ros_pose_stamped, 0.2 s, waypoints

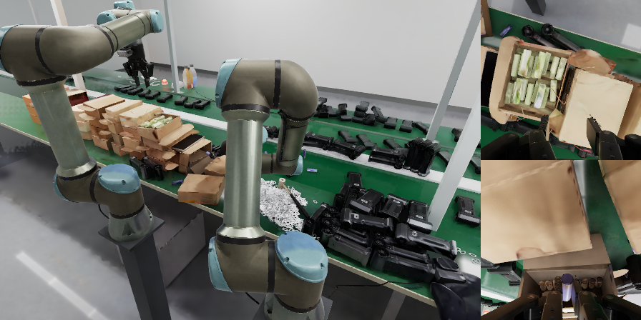R 434 254 115, 15 81 -57, -98 20 2, 13. L 410 609 392, 8 1 -100, -26 97 -1, 44. Camera -440 -410 710, 75 45 -49, 51 -86 0
right_pose: {position: {x: 0.4342, y: 0.2542, z: 0.1151}, orientation: {x: -0.559, y: 0.689, z: 0.298, w: 0.353}}
right_gripper: {position: 0.0129}
left_pose: {position: {x: 0.4104, y: 0.6090, z: 0.3917}, orientation: {x: -0.130, y: 0.991, z: 0.002, w: 0.043}}
left_gripper: {position: 0.0440}

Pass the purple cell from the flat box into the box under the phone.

right_pose: {position: {x: 0.4171, y: 0.2690, z: 0.1154}, orientation: {x: -0.599, y: 0.629, z: 0.344, w: 0.357}}
right_gripper: {position: 0.0000}
left_pose: {position: {x: 0.4105, y: 0.6091, z: 0.3919}, orientation: {x: -0.130, y: 0.991, z: 0.002, w: 0.043}}
